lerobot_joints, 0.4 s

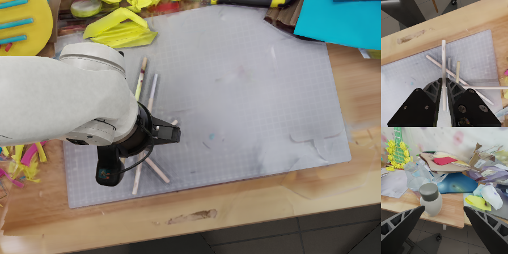R joints -127 -75 150 -122 7 30 73, 259 -410 164, 76 31 -57, 38 -93 1, 82. L joints 150 54 -113 -115 24 -21 -32, 318 194 53, 0 0 -100, 13 99 0, 6. Camera 147 -2 872, 23 15 -96, 3 -99 -14
{"right_j1.pos": -127.3, "right_j2.pos": -74.7, "right_j3.pos": 150.4, "right_j4.pos": -121.7, "right_j5.pos": 6.9, "right_j6.pos": 30.0, "right_j7.pos": 72.9, "right_grip.pos": 100, "left_j1.pos": 149.7, "left_j2.pos": 53.7, "left_j3.pos": -112.8, "left_j4.pos": -115.5, "left_j5.pos": 23.9, "left_j6.pos": -20.6, "left_j7.pos": -32.1, "left_grip.pos": 7}

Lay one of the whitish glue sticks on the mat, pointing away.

{"right_j1.pos": -127.3, "right_j2.pos": -74.7, "right_j3.pos": 150.4, "right_j4.pos": -121.7, "right_j5.pos": 6.9, "right_j6.pos": 30.0, "right_j7.pos": 72.9, "right_grip.pos": 100, "left_j1.pos": 150.3, "left_j2.pos": 55.8, "left_j3.pos": -113.5, "left_j4.pos": -114.3, "left_j5.pos": 21.4, "left_j6.pos": -20.0, "left_j7.pos": -32.3, "left_grip.pos": 0}
